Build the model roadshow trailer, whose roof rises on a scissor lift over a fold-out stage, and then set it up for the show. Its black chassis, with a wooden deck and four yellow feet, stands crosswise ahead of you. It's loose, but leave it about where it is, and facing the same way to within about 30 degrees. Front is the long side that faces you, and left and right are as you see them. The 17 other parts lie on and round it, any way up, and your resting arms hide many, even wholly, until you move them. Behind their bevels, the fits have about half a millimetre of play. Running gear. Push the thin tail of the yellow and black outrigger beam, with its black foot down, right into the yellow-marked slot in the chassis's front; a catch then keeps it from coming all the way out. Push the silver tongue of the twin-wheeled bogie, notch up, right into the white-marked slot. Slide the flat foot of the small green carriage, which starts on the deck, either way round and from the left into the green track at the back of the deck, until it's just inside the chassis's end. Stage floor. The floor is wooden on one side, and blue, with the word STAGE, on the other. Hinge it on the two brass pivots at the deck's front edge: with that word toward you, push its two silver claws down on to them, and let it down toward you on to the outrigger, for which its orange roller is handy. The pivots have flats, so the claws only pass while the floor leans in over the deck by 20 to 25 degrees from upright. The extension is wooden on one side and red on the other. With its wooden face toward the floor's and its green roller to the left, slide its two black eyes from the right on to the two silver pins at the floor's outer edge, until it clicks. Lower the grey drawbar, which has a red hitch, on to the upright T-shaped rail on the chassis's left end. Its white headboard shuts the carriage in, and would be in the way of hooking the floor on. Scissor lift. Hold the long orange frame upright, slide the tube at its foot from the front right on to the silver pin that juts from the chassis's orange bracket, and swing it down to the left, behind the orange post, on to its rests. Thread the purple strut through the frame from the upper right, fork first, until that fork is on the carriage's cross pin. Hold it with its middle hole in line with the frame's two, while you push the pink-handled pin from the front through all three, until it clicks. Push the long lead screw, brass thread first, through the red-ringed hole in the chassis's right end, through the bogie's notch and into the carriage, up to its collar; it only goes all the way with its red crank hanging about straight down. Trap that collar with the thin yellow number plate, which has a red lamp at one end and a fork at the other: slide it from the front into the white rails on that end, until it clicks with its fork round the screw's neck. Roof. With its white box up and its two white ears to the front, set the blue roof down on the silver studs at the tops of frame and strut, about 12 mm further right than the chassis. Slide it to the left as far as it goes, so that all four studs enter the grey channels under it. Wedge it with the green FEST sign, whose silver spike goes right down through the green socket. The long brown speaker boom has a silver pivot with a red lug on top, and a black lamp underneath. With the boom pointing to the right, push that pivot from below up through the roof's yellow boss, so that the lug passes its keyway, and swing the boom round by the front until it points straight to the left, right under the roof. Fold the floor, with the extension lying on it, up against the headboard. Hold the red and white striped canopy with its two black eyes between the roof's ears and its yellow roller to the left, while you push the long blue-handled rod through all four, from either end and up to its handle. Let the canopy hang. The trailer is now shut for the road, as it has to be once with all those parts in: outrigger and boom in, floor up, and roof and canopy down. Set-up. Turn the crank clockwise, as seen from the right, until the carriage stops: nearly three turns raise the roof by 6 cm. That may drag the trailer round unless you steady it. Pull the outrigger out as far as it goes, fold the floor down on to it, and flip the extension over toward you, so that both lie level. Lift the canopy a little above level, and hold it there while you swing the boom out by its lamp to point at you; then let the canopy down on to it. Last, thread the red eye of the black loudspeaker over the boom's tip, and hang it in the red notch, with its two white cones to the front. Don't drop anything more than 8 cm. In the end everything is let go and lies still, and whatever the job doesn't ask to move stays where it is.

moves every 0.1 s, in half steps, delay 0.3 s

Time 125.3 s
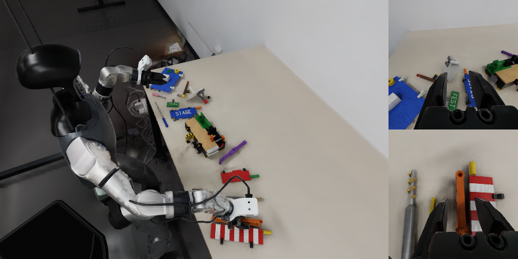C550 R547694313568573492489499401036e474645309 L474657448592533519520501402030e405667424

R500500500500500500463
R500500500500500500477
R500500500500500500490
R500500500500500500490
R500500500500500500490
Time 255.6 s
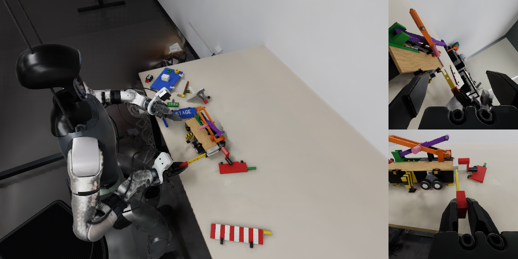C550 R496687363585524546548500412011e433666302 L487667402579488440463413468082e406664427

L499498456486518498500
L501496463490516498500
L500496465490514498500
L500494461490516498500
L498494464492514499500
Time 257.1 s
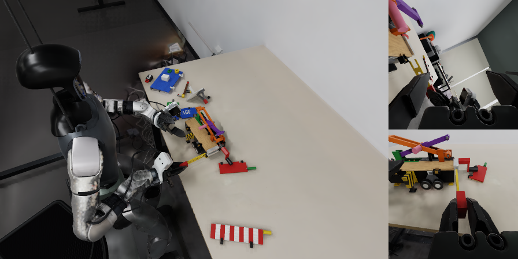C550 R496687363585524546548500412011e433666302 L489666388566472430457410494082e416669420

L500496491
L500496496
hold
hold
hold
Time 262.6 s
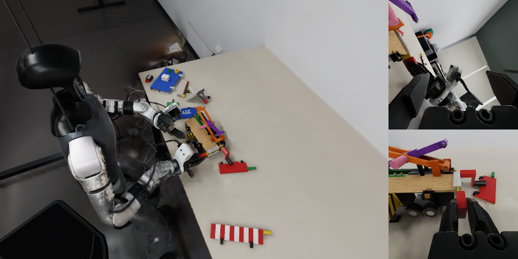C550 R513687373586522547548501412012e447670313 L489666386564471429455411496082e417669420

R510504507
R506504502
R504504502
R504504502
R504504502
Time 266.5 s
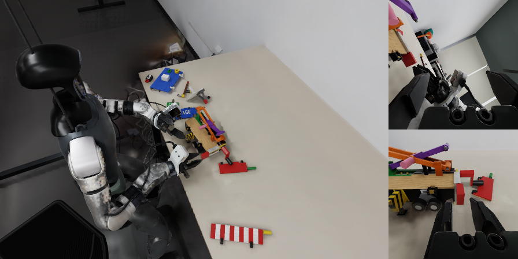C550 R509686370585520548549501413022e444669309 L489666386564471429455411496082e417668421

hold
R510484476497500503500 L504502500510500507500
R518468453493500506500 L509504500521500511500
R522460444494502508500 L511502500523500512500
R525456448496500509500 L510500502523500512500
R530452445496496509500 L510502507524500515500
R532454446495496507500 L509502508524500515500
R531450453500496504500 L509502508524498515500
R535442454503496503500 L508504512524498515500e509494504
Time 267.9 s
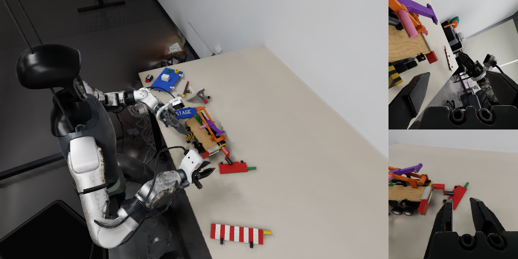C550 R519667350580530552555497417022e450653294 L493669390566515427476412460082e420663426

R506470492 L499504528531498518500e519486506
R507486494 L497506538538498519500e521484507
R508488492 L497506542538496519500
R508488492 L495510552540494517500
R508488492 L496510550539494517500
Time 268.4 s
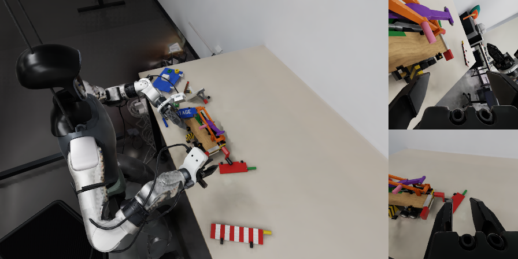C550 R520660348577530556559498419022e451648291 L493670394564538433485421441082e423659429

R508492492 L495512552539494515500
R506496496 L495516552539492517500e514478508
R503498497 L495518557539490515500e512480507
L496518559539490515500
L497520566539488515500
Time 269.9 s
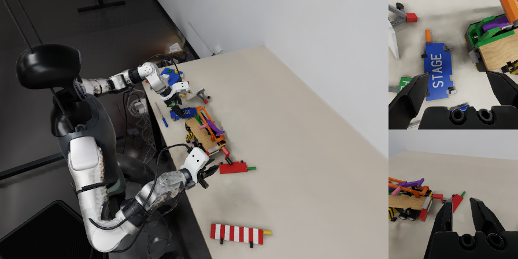C550 R521658347578529556558498419022e451648291 L491683429549587501516493402082e429648433

L500510524512494503500
L501508522510494502500
L501510522512494503500
L504508521513494501500
L502506520511494500500
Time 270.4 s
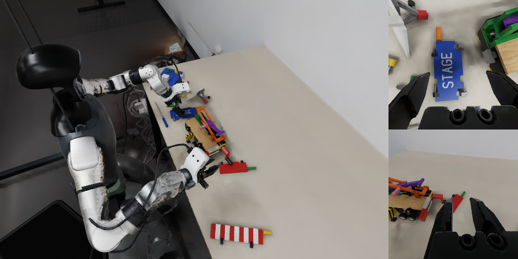C550 R521658347578529556558498419022e451648291 L491686433547588510519501402082e430648433

L502502516506496501500e500490504
L502500512e499490506
L501500507
L503498503
L502496505
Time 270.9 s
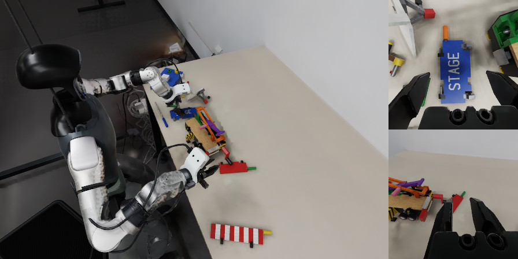C550 R521658347578529556558498419022e451648291 L491688435545588516520508402082e430648433

L502496505
L502496505
L502496505
L501496503
hold
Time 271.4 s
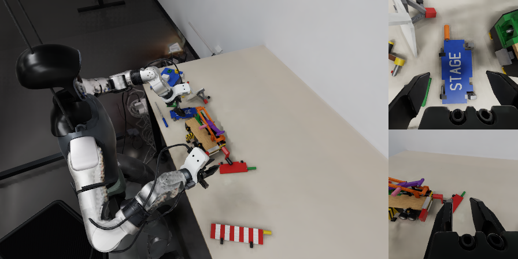C550 R521658347578529556558498419022e451648291 L491688436545588516521507402082e430647433

hold
hold
hold
L506514502
L509524504
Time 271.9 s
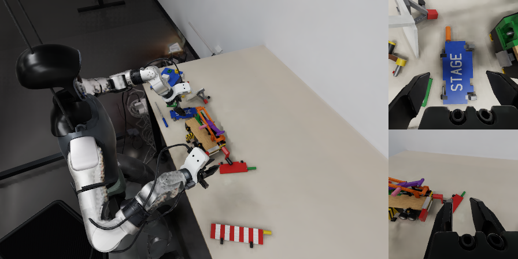C550 R521658347578529556558498419022e451648291 L491687436545588516521507403082e430647433

L509526508
L508524506
L509522504
L509520504
L507516503
L507516503
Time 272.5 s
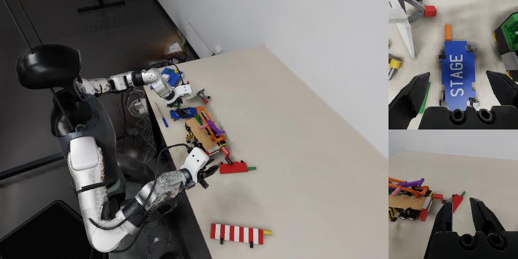C550 R521658347578529556558498419022e451648291 L493691436545588515521506403082e431648433

L508516501
L509516504
L505512504
L501508503
L500504500
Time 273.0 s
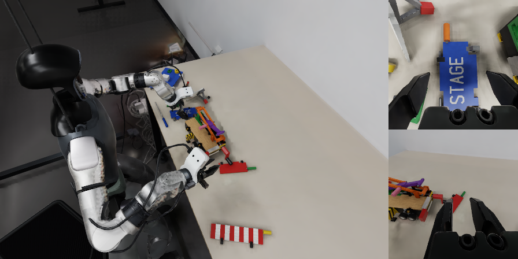C550 R521658347578529556558498419022e451648291 L494695437545588515522506403082e432648432

hold
hold
hold
L500502500502500501460
L500502500500500500460
L500502500500500500460
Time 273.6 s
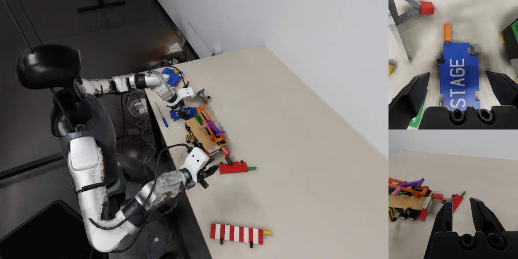C550 R521658347578529556558498419022e451648291 L494695437545588516522507403082e432648431

L500502500500500500460
L500502500500500500460
L500502500500500500460
L498474499
L498446499
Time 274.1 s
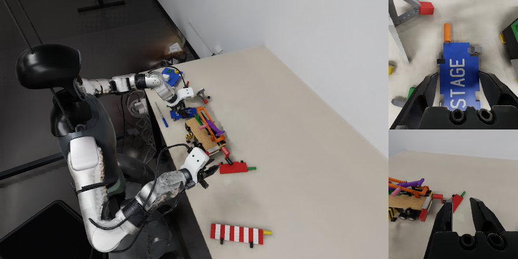C550 R521658347578529556558498419022e451648291 L495695437546588516521507403058e433648431

L500448496
L504466495
L502488496
L503490499
L504488500
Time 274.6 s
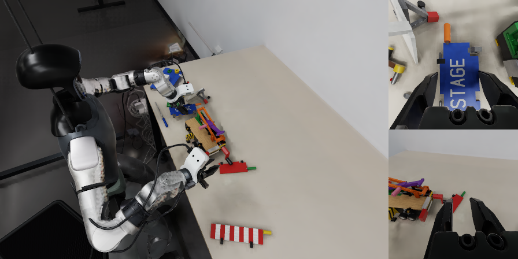C550 R521658347578529556558498419022e451648291 L494690437544588517521508403058e433646432

L504490500
L503492499
L503496499
L503496499
hold
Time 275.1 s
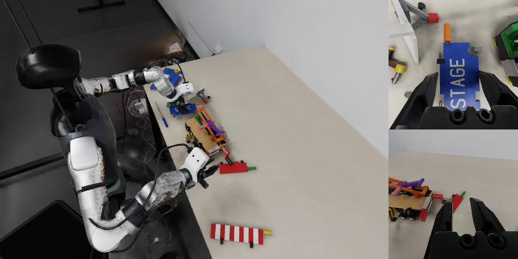C550 R521658347578529556558498419022e451648291 L494689438545588516521507403058e433646432

hold
hold
hold
R504526495504498515540 L502476496513510501490
R508550491507494529540 L505452493526520500490
R508570491510492542540 L506436487535528500490
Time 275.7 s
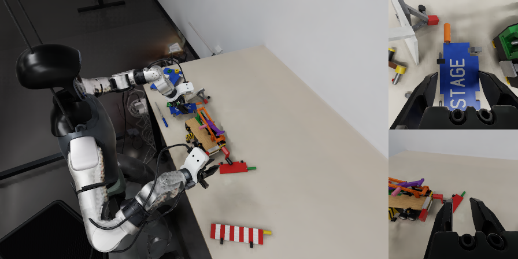C550 R521659347578529556559499419029e452648292 L495688437546587517521508403058e433644432

R504574491512490547527 L505436485537530501490
R495568496515490546514 L505438485538530499490
R490564498518490545505 L506438487538530499490
R483552504521492542500 L507440488539528495490e503456508
R482548505524492541500 L509442484540528493490e501454507
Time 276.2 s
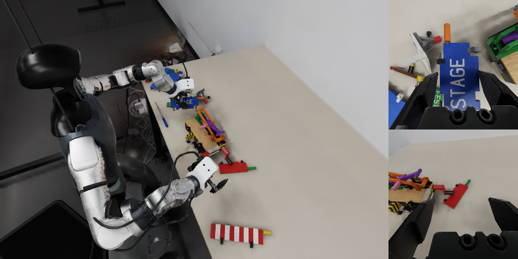C550 R523670346566542562561519423080e455648293 L497675435551582527504529404058e435640433

R478538510526490540500 L510448478536528492490
R479532513529490539500 L516450468533528488490
R477526514529492539500 L518448469534528486490
R476520516530492537500 L520448469534528482490e503468499
R475512517532492536500 L520454465534530482490e501466498
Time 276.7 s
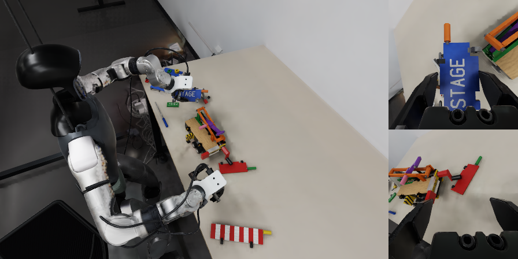C550 R520679347549547574556548433081e458649296 L499661431563570534486553417058e436631434

R474510519535492535500 L517462461533530484490
R474504519535492535500 L515476456533530488490
R476498520536492533500 L513480455535530489490
R479490517537494531500 L512494453535530489490
R479490517537496531500 L509504449535532489490
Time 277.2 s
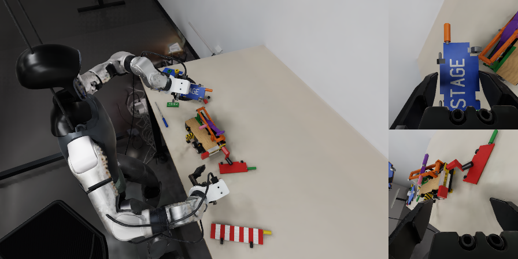C550 R516682350534538586543575450081e461651299 L503652423578553533476574437058e437626433

R482484516537496529500 L511520439529534489490
R487480516537496529500 L512528431524536489490e516506487
R488484512526498520500 L511522448515526491490e513504490
R490488509523498518500 L505532454512522492490
R491484511523498517500 L503542453510522491490
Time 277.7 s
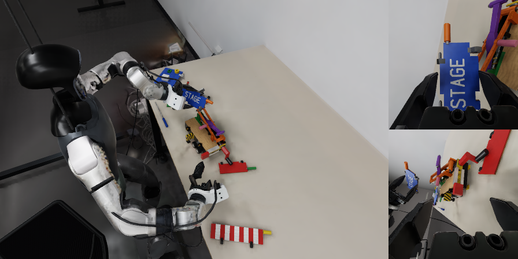C550 R513679353525519595526593474081e463652302 L504655409589542521467587464058e440626431

R491484511526498520500 L500552439508528491490
R492488509520498513500 L499552447508526491490
R495494507512498507500 L499548452507522490490
R496496505506498502500 L497542462506516492490
R495498507 L498534469504512491490
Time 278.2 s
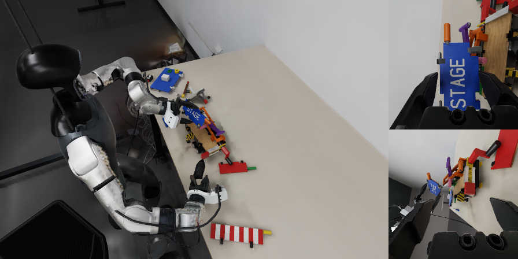C550 R511676354524508597516598488081e465653304 L503666398592538506464590476058e442631429

R495498507 L501526478503510493490
R496498505 L503514488502506494490
R496500505 L511508496502504494490
R497500503 L517508501
L518510503
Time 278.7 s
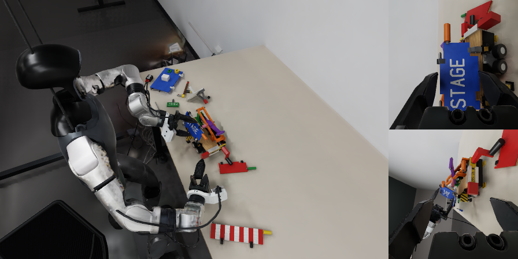C550 R511676355523507597515598489081e465653304 L503672393593535500465592481058e444636427

L518508503
L516508503
L516508503501504498490
L516508503
L511504500
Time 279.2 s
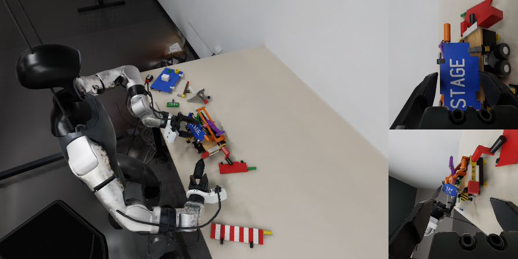C550 R511676355523507597515598490081e465653304 L506675394594535499465592482058e444636426

L508498501
L505496498
L503496497
L504496500
L504496500
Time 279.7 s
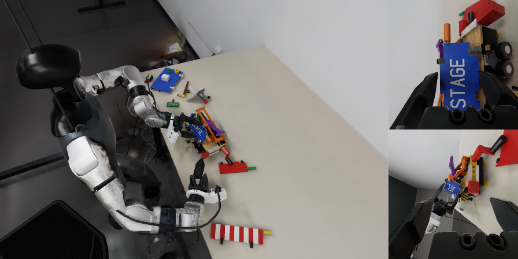C550 R511676355523506597515598490081e465653304 L507676394593536498465592482058e444636426

L503496499
hold
hold
hold
L501500498499498497490
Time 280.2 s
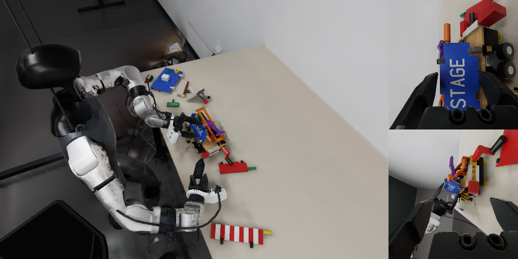C550 R511676355523506597515598490081e465653304 L507675394594534498466592483058e444636426

hold
hold
hold
hold
hold
L498504499
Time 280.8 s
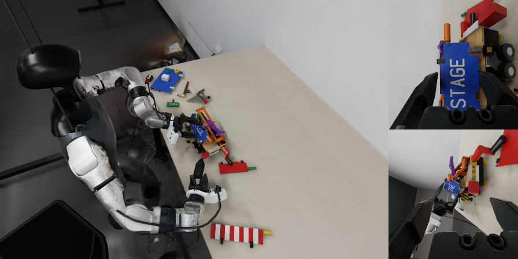C550 R511676355523506597515598490081e465653304 L507675394594533498467593482058e444637426

L496508498
L496512498
L494512498
L494514498502500501490
L495514496
L495516496
L494516498
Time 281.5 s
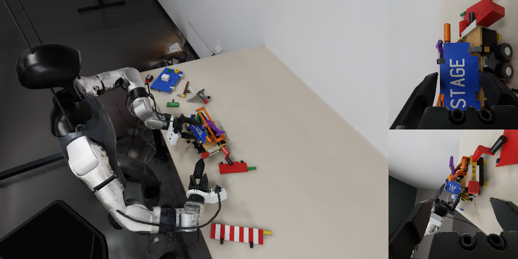C550 R511676355523506597515598490081e465653304 L507677393594533499467593482058e444638425

L492518494
L491524492
L492524494
L493522497501502507490
L493522495501502507490
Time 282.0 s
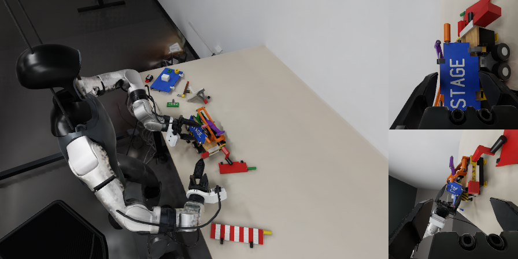C550 R511676355523506597515598490081e465653304 L506678393595530500470594482058e444640425

L492522494500502509490
L493520497500502509490
L491522496500502509490
L492522494500502509490
L492520494500502509490
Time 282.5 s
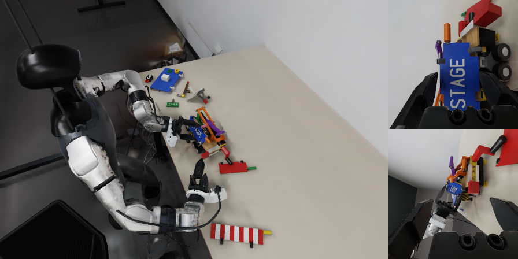C550 R511676355523506597515598490081e465653304 L506678393596529500471594483058e444640425

L493520495500502509490
L493522497500502509490
L493522497500502509490
L493520497500502509490
L493520497500502509490
L494512498500502509490
L499504497499502508490
L503496499499502508490
L504490502
L503490503
L500496500
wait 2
